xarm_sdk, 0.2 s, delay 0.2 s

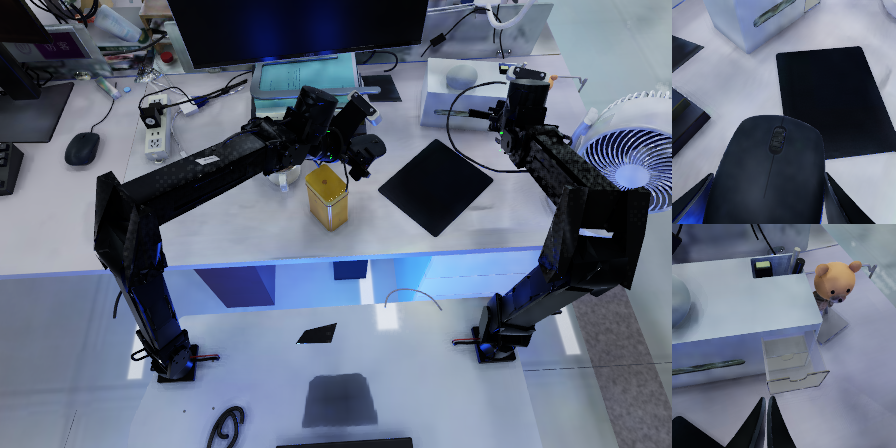R 442 -395 153, 78 -30 -55, -36 -93 0, 3. L 358 -73 168, 42 -63 -66, -83 -56 1, 63. Camera -157 -8 826, 47 -1 -88, -6 -100 -2
right.set_servo_cartesian([442.1, -394.8, 152.5, 179.5, -56.4, -20.6])
right.set_gripper_position(25)
left.set_servo_cartesian([357.8, -73.2, 168.5, 179.1, -48.9, -55.4])
left.set_gripper_position(613)

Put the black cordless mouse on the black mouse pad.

right.set_servo_cartesian([419.7, -387.1, 153.9, 180.7, -59.2, -18.5])
right.set_gripper_position(215)
left.set_servo_cartesian([356.0, -115.1, 137.6, 179.3, -48.6, -55.6])
left.set_gripper_position(454)
